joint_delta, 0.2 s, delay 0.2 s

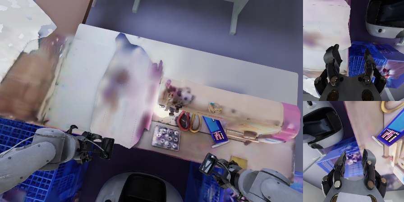R joints -125 32 112 -133 -5 -6 45, 279 -218 132, 7 20 -98, 94 -35 -1, 49. L joints 14 0 0 -132 35 -38 -47, 258 272 132, 8 -27 -96, -99 -9 -6, 70. Camera 297 90 916, 24 1 -97, 22 -97 5

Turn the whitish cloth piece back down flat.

R500500500500500500500501 L499500499500500499500501
